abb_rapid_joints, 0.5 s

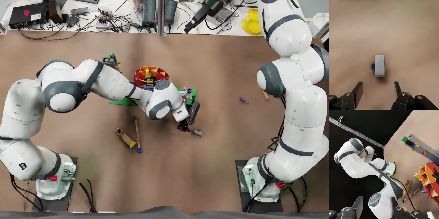R joints 34 33 -28 -67 77 65 -45, 512 -110 480, -57 73 -37, 54 -1 -84, 48. L joints -41 42 -30 -107 -10 163 62, 224 -164 68, -19 -45 -87, -92 40 0, 57. Camera -186 -5 1092, 45 -1 -90, 1 -100 2
T_ROB_R: MoveAbsJ [34.2,33.0,-27.8,-66.6,77.2,65.3,-44.6], vmax, fine, tool0;
T_ROB_R: g_MoveTo 48.0;
T_ROB_L: MoveAbsJ [-41.0,42.0,-30.4,-106.6,-9.8,163.1,61.7], vmax, fine, tool0;
T_ROB_L: g_MoveTo 56.7;

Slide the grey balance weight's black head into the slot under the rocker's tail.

T_ROB_R: MoveAbsJ [34.2,33.0,-27.8,-66.5,77.2,65.3,-44.6], vmax, fine, tool0;
T_ROB_R: g_MoveTo 47.6;
T_ROB_L: MoveAbsJ [-43.2,45.4,-29.1,-103.8,-9.5,164.1,61.0], vmax, fine, tool0;
T_ROB_L: g_MoveTo 56.5;
